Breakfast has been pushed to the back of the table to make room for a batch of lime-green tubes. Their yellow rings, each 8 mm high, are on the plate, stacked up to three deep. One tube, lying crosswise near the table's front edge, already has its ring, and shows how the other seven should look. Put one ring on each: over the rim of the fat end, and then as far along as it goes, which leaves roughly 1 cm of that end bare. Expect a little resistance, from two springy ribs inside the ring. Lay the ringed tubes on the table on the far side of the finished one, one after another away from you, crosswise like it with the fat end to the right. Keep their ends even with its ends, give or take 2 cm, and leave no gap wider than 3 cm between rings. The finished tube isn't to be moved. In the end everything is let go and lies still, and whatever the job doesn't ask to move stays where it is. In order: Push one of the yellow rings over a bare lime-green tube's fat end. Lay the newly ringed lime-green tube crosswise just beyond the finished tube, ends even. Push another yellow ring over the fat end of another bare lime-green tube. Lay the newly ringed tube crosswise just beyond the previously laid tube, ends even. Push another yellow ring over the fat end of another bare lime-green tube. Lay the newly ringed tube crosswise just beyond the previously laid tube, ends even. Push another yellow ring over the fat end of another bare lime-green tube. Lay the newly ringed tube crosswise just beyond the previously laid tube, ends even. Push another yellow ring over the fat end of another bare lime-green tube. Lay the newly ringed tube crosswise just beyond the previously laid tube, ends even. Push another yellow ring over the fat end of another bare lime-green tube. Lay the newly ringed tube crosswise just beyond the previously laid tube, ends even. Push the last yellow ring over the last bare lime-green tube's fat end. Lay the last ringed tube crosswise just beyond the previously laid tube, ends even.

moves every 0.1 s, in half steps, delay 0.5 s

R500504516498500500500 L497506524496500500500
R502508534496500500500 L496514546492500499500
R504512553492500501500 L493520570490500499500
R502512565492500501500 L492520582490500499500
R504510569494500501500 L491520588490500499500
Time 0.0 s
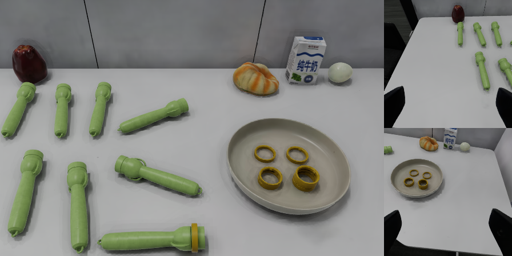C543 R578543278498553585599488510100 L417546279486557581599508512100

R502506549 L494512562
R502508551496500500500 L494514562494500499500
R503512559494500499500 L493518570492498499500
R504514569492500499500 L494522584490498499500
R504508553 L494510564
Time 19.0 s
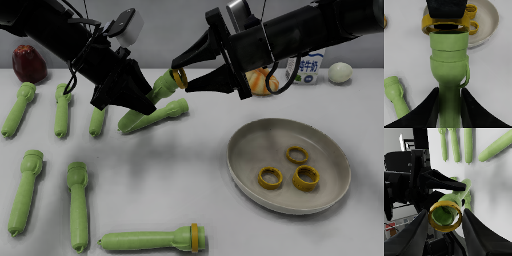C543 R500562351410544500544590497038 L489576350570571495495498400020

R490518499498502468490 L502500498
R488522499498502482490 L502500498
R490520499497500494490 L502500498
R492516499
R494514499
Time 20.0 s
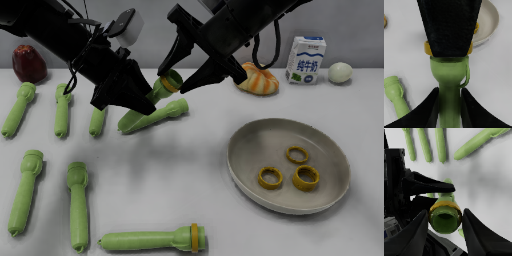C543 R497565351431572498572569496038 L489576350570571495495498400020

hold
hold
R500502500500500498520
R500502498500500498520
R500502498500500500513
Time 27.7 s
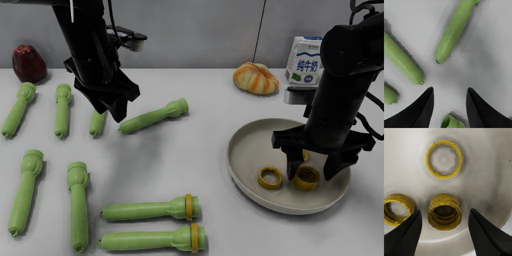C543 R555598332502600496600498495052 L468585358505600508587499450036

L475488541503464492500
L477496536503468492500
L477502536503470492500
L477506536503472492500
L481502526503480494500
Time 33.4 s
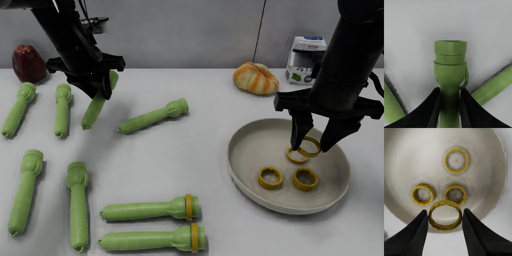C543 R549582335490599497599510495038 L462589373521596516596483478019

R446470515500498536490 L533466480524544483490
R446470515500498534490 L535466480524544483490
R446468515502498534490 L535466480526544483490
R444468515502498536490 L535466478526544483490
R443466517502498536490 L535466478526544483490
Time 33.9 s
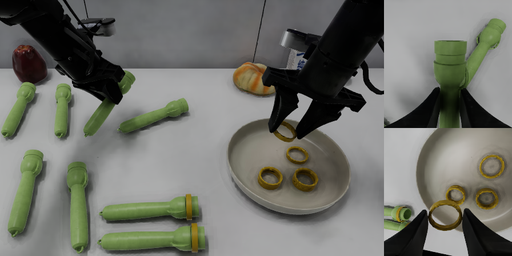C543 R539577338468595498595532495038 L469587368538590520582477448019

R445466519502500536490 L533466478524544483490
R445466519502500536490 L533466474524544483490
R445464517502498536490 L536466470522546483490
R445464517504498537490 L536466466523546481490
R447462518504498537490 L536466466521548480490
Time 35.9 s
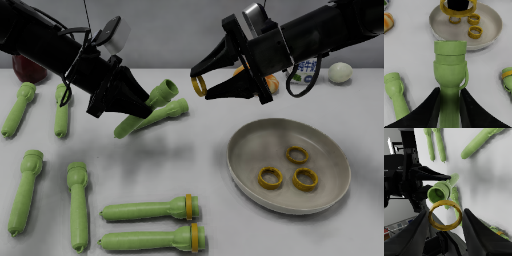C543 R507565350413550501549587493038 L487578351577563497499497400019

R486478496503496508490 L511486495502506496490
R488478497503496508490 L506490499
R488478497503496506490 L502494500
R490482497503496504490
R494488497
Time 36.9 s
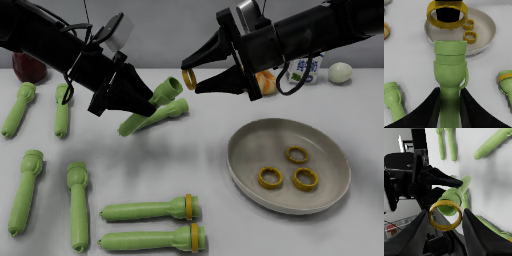C543 R504562350410544500544590495038 L489576350579562495495498400019

R492520499498494498490
R488524499
R488526499
R488524497
R488522499
R486516502
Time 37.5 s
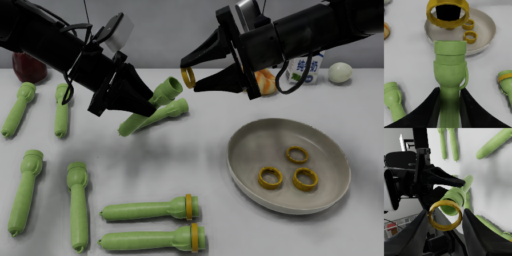C543 R503562350410543500543590496038 L489576350579562495495498400019

R483512504
R483508508
R481506506
R483508504498504486490
R484506502497502471490
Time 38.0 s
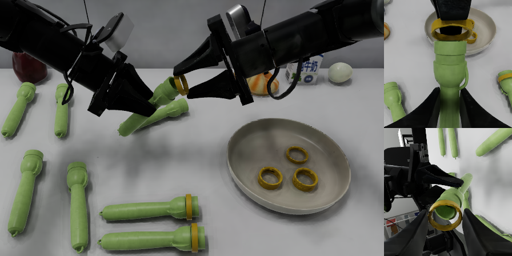C543 R501565349410543496543590496038 L489576350579562495495498400019

R486506500497502461490
R490508499497502455490 L504500497
R490512497498502453490 L507500495
R488514497500502454490 L505500495
R488516499500504468490 L504500497
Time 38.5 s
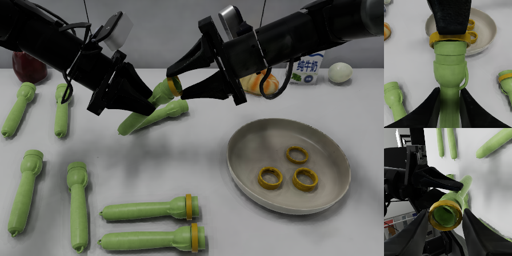C543 R498566350412548497548588497038 L489576351579561496496498400019

R488520499498504484490 L502500496
R490516499497502494490 L502502498
R492510501
R492506501
R492506501
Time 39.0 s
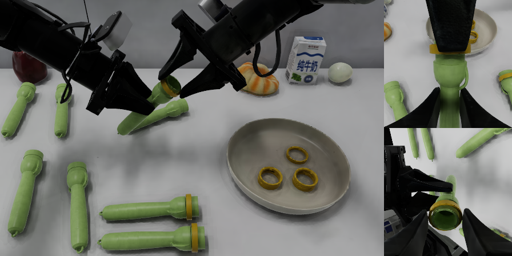C543 R497567350430572496572569497038 L489576350579561495496498400019

R492508501
R494506499
R494506497
R494506497
R496504498
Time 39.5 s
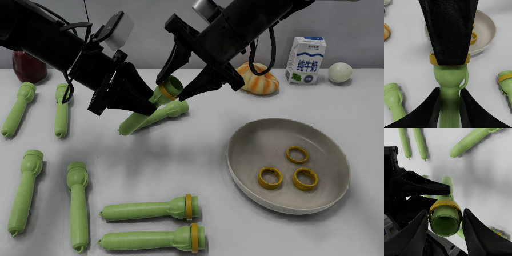C543 R497568350432573495573568496038 L489576350579561495495498400019

R496504498
hold
hold
R498502498500500500520
R500502498500500500520
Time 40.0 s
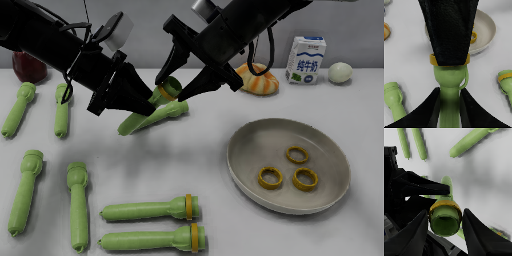C543 R496568350432574495574567495038 L489576350578562495495498400019

R500502500500500500513
R511498509 L496500503
R515498512 L492502503
R513498510 L494502503
R511496509 L494502503
R524476505 L486506498499498506490
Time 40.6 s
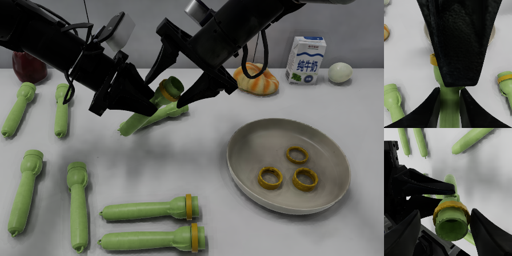C543 R494569348433574494574567497056 L490576350579561495495498400019

R536458500 L481512494499498510490
R560454491503494494500 L486516484500498520490
R577458483505488489500 L493518477500496530490
R571474479504486486500 L499514478501496528490
R570504474507478479500 L508514471500496532490
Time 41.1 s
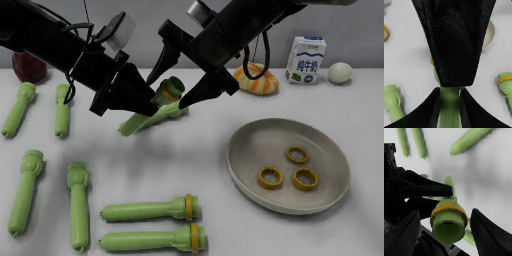C543 R496569349433574495574567495056 L490576350579561495495498400019

R572528471510472471500 L508516469500496534490
R558530473509476475500 L505514474500496530490
R564534474509474473500 L505516474502496532490
R570536472510472471500 L503516472502496534490
R560528475509476475500 L503514476502496531490
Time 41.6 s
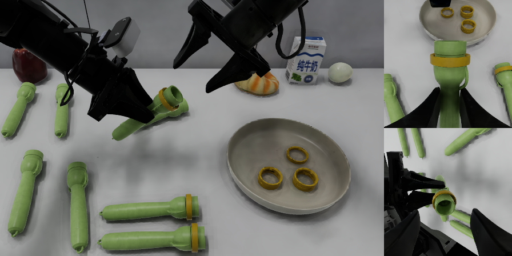C543 R509563349437578494578563502057 L489578345567574496497497400019

R564532474509476473500 L503514474502496531490
R570536474510474469500 L505514474502496534490
R559528479509478475500 L502512480503496529490
R563530482511476473496 L504510480504496531490
R569534480512474471500 L506506481506496533490
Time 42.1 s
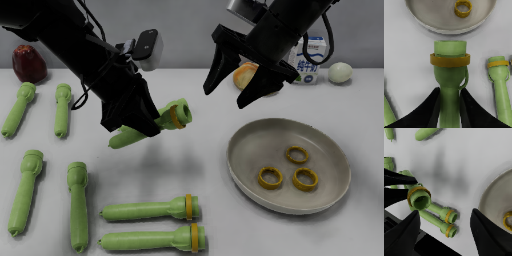C543 R521570344453588490586548518057 L491581339550587496498496400019

R560528485511478475500 L506502485505496529490
R564530486511476473500 L506506481505496529490
R570534485514474471500 L505514476502496532490
R558528487513478475500 L504516480503496529490
R556524491511480477500 L502536486501498522490
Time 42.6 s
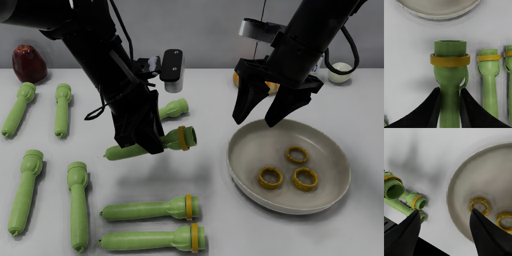C543 R531576339468594488588534533053 L493584334532595496501496400019

R549520494511482479500 L499548494502500514490
R547518494510482481500 L498554498501500510490
R541516495510484483500 L498552500501500508490
R533510496508488487500 L498542500503500506490
R529508497507490489500 L498536500503502504490
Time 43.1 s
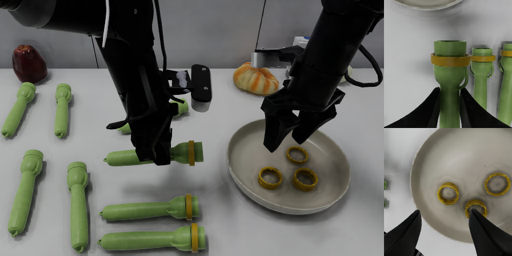C543 R543583335485598490586518547053 L495586330515599498503497400019

R524506499505490489500 L498530502
R522504499505490491500 L498528502
R522504499505492491500 L498528502
R520504498505492491500 L498526502
R520502500505492491500 L498526502
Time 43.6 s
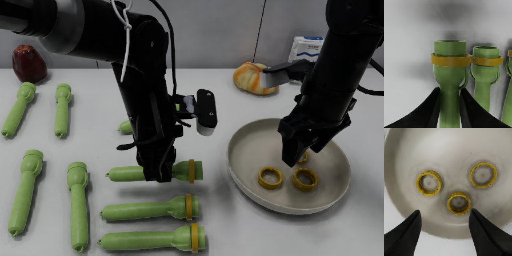C543 R549587333495600493583508555053 L495594329510599497504496400019

R516500500505492493500 L498522502
R512498501505494495500 L498518502
R508496501502496496500 L498512502
R506496503 L498510502
R506496503 L498508502
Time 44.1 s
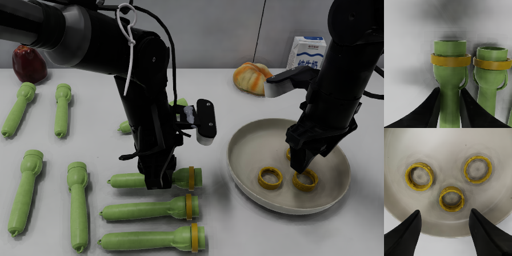C543 R553589332500600495581503559053 L495598329510599497505496400019

R506496503 L498508502
R506496503 L498508500
R504496500 L498504500
hold
hold
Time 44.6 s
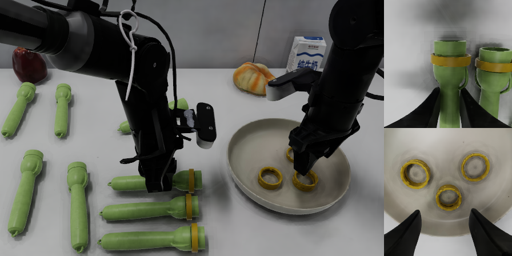C543 R553589332501600495580502560053 L495599329510599497505497400019

hold
hold
R500522500 L500500500500500500514
R502542500 L500500500500500500512
R502552502 L498480500500500500508
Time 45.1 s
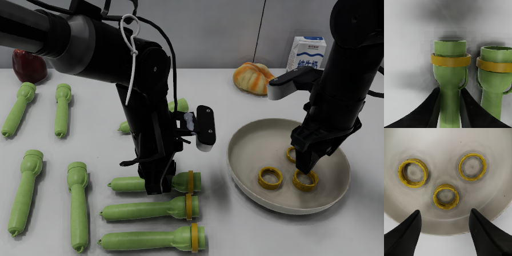C543 R554589333502600496580501561053 L494600329509600498504497400019

R502554500 L496460500
R502546500 L493434507500496500500
R502540500 L490412519502494498500
R502534500 L489414523502492498500
R502526498 L486434547504484497500
R502518498 L481456568504476497500
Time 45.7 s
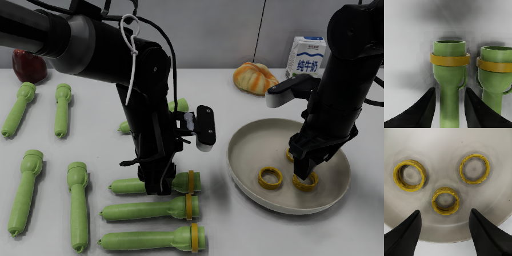C543 R554594333502600497579501561053 L494599329509600498504497400030

R502512498 L482468576504472497500
R502512498 L480480580502470496506
R502512498 L482486582502470496506
R502512498 L482488580502472496500
R502510498 L482488582502470496500
